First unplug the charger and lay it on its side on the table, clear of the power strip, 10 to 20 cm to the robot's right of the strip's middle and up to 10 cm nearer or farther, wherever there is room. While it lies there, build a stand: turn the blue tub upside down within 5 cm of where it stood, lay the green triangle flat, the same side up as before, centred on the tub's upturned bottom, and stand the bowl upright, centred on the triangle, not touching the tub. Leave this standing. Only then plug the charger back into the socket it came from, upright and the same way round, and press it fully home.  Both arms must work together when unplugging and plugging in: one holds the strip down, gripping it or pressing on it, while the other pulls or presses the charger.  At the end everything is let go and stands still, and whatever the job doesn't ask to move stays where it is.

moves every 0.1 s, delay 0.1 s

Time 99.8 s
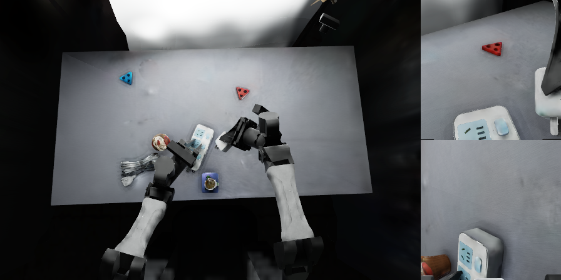C581 R508709285435565540567573491025 L488716283557532575579500439026

R488448505533479497490 L491558475484500504500
R489448505533480497490 L492558475484500504500
R489447506533480497490 L492558474483500505500
R489447506533480497490 L492558474484500505500
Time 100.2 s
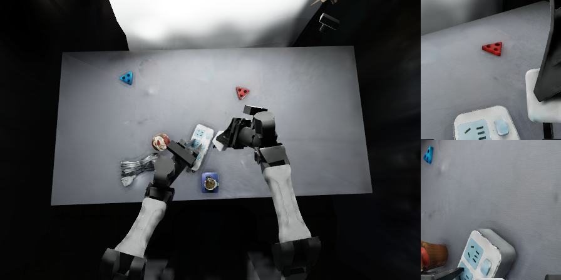C581 R505709285431560540570569518025 L488716283557532575579500439026

R488447507534480498490 L491558475484500505500
R488446508534481498490 L491558474484500505500
R488448506533481497490 L492558474484500505500
R488447507534481497490 L491558475484500505500
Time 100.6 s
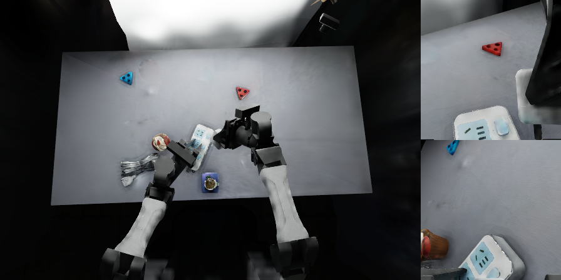C581 R503708287427555541568560541025 L488716283557532575579500439026

R488446508535481497490 L491558474484500505500
R488447508535482497490 L491558475484500505500
R488447507534482497490 L491558474483500505500
R487446507534482497490 L492558474484500505500
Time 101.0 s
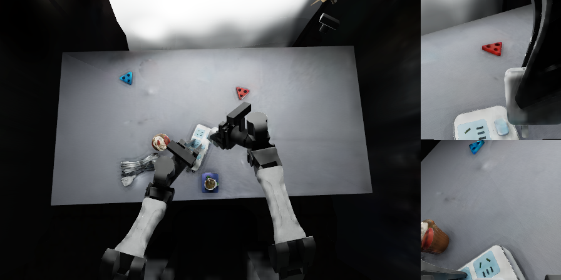C581 R499708288423549540562543566025 L488716283557532575579500439026

R487445508535482497490 L492558475484500504500
R487446509536482498490 L491558474484500505500
R487447508535483498490 L491558474483500505500
R489453506530485498490 L491558474484500505500
